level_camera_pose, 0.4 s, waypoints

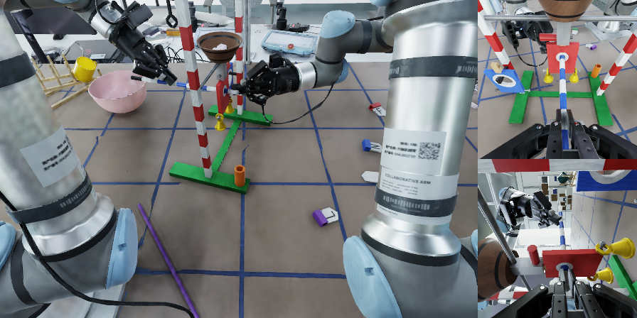R -12 379 611, -95 0 -30, 0 100 -1, 10. L -194 368 650, 68 71 -20, -28 0 -96, 11. Camera 579, -1 73 68, 100 2 0
R497595403405500470500600499010 L451592413568571480472500404011

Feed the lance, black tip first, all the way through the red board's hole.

R497595403405500470500600499032 L451592413568571480472500404000
